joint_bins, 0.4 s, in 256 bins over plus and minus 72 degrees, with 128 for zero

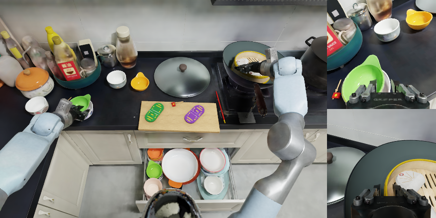R joints -112 -61 43 35 125 -28 -48, 804 -388 154, 71 33 -63, 42 -91 0, 28. L joints 59 46 -22 -104 -108 22 11, 568 403 94, 74 -8 -67, -36 -89 -29, 32. Camera 2 18 891, 58 0 -82, 0 -100 0

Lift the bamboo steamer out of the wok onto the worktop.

127 126 123 128 133 131 128 0 136 129 125 131 126 124 126 83
